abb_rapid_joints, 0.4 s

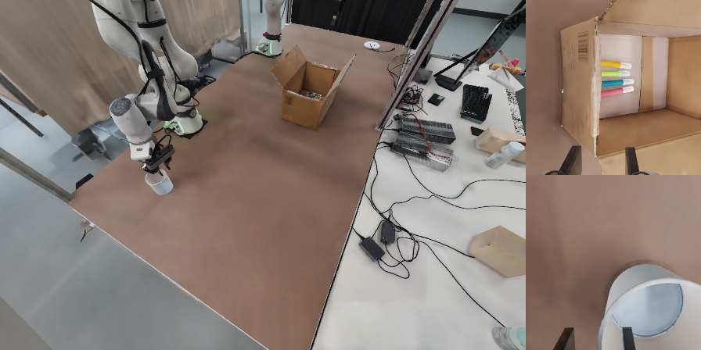R joints -39 -6 -26 -158 -5 152 -53, 171 -880 89, 0 0 -100, -12 -99 0, 38. L joints 11 -2 -31 -112 -33 118 -7, 525 222 385, 1 -53 -85, 2 -85 53, 34. Camera 846 -1152 849, -29 50 -82, 87 49 -1
T_ROB_R: MoveAbsJ [-38.9,-5.8,-26.2,-157.9,-5.4,152.2,-52.9], vmax, fine, tool0;
T_ROB_R: g_MoveTo 38.2;
T_ROB_L: MoveAbsJ [10.6,-1.8,-31.3,-112.0,-33.5,117.8,-7.2], vmax, fine, tool0;
T_ROB_L: g_MoveTo 34.3;

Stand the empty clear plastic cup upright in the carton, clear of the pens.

T_ROB_R: MoveAbsJ [-38.0,-4.3,-26.8,-157.4,-3.7,153.3,-54.6], vmax, fine, tool0;
T_ROB_L: g_MoveTo 34.7;
